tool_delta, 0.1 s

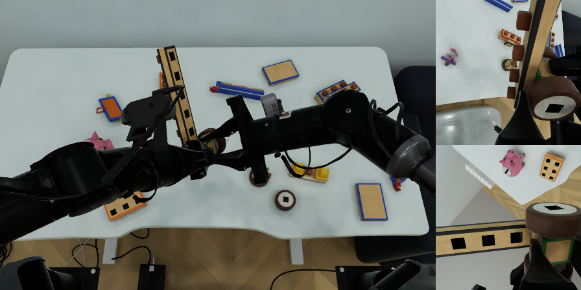R -7 522 224, -84 54 3, 33 56 -76, 32. L -36 506 201, 47 76 44, 86 -50 -6, 51. Camera 854, 1 92 40, 100 -1 0

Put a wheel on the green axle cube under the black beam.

R485502499500495500468 L500497506501500500459
